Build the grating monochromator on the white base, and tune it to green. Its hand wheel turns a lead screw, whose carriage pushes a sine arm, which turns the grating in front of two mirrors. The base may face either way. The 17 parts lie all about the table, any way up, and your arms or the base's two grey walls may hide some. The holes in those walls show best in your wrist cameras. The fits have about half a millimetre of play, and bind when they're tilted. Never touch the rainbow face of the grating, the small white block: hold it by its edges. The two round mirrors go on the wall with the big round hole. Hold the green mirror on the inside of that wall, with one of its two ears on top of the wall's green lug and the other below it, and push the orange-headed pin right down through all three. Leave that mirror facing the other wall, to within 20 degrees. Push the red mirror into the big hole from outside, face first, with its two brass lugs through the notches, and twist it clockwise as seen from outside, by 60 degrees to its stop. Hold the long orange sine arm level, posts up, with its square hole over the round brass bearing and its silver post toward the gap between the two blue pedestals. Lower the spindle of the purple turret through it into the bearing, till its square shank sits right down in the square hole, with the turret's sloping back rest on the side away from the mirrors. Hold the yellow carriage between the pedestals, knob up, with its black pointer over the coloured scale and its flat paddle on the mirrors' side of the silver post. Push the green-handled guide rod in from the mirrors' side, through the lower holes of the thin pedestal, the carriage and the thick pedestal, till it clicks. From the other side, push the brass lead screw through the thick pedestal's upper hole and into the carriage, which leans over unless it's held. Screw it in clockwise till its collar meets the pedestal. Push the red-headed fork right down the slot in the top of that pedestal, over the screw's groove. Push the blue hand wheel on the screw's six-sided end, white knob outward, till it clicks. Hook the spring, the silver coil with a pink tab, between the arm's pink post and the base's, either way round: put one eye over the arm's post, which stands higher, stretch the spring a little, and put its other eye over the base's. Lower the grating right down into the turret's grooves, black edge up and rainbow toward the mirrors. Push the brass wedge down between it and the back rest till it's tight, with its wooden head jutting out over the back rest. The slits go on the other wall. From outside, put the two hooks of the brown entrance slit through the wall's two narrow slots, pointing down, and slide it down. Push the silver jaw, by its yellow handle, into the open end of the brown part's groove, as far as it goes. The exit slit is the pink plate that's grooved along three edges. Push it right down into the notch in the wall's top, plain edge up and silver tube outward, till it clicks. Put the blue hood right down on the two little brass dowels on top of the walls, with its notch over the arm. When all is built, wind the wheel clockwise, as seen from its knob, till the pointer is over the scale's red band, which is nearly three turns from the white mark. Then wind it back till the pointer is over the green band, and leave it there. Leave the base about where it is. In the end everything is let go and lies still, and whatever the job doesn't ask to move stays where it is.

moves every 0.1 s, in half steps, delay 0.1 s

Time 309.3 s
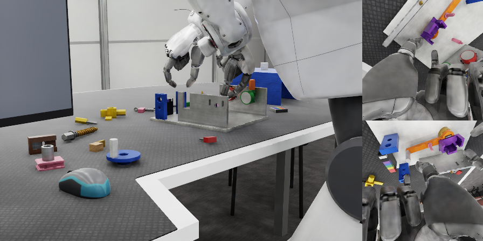C511 R500531555499600499600501500028e581431580 L528538541459587529551495586029e486432479

R501486499 L501492499
R500486500 L501492499
R500488500 L501492499
R501490499 L503494500
R501490499 L503496500
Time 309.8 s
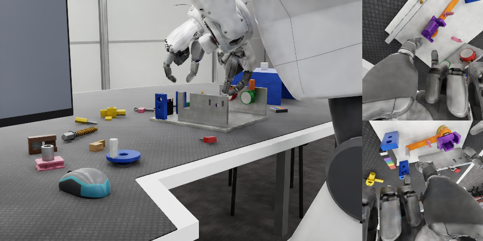C511 R500528555499600499600501500028e582429580 L529536540459587529551495586029e486431479

R500492500 L501496499
R500492500 L500494500
R500492500 L500494500
R500492500 L501496499e494506491
R501492499 L501496499e494506491
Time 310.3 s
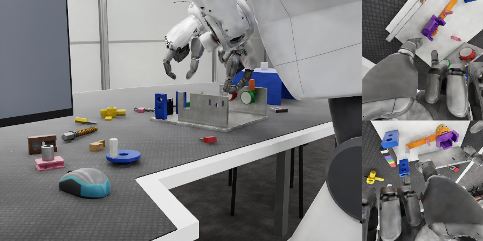C511 R500526555499600499600501500028e583428580 L530535540459586529551495586029e486431478

R501492499 L501496499
R500492500 L501496499
R500494500 L501496499
R501494499 L501496499
R501492499 L500496500
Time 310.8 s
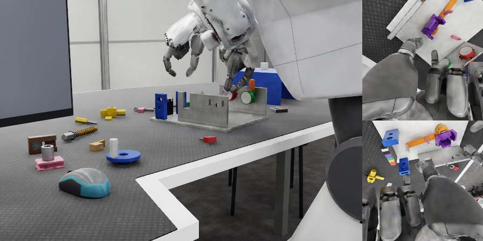C511 R500524555499600499600501500028e584426580 L530534539459587529551495586029e485431477

R501492501 L500496500
R501496501
R501500499
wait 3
R493504516499508501500e499506501
R474516556499532504500e499522507
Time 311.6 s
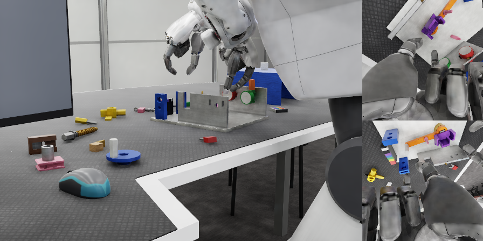C511 R500523556499600499600501499028e584427580 L530533539459587529551495586029e485431477

R464534609499562504500e499544513
R475550654497584503500e501558516
R502564681500596500500e503566514
R535572683501598496500e506568511
R559572661501588493500e506564509
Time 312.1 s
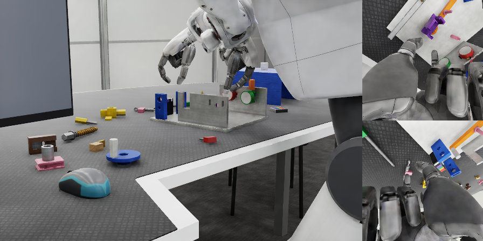C511 R493534593496600500576503435028e584439583 L530533539459587529551495586029e485431477

R566560623503570492500e507550504
R548538571501542493500e506530503
R520514526500516497500e503512500
R504502504
hold
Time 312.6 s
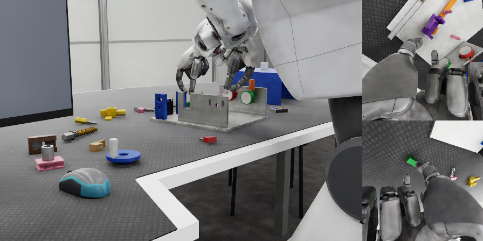C511 R503545617501600502542501409028e586448584 L530533539459587529551495586029e485430477

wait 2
L500488500
L500476500
L499472501
L500472500
L500472500
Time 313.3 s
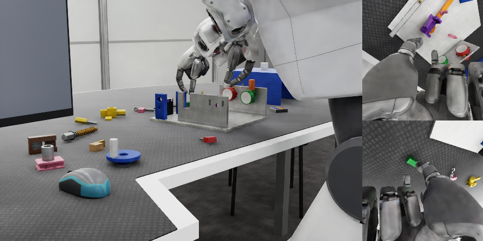C511 R503545617501600502541501409028e586448584 L530529539459587529551495586029e485428475

L499484501
L499496501
hold
hold
L484500499496496501500e500496497
L442500490489484506500e497484483
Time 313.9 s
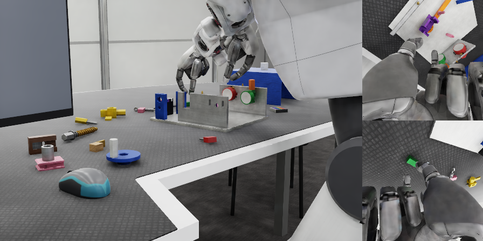C511 R503545617501600502541501409028e586448584 L530526539459587529550495586029e485425473

L387496477480468511500e496468467
L349484461475454511500e496456450
L335468444472444508500e497452438
L340456430472438503500e500452429
L360446422476434493500e505454425
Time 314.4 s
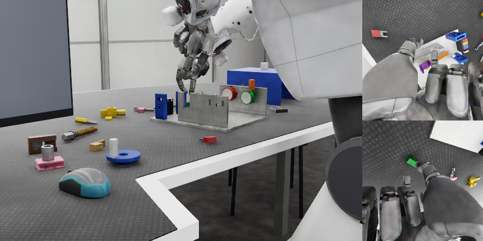C511 R503545617501600502541501409028e586448584 L496521528449586490513519597029e484416462

L389438422482436484500e506460424
L420438430487442479500e509468426
L448444445493450476500e509478438
L470456462499464479500e509484452
L485474479501480487500e506492472
